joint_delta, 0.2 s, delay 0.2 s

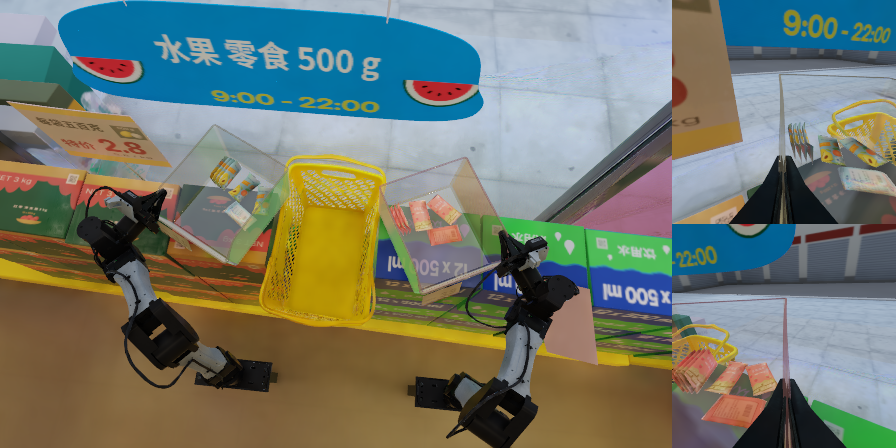R joints -29 74 43 27 -56 0, 379 -365 394, 89 45 -4, 44 -89 -5, 3. L joints 46 100 70 22 75 5, 413 505 401, 87 -48 -4, -48 -87 5, 3. Camera 0 4 1408, 35 4 -94, 9 -100 -1

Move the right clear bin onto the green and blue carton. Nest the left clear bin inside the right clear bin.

R505482572407516506497 L491486564420487491497
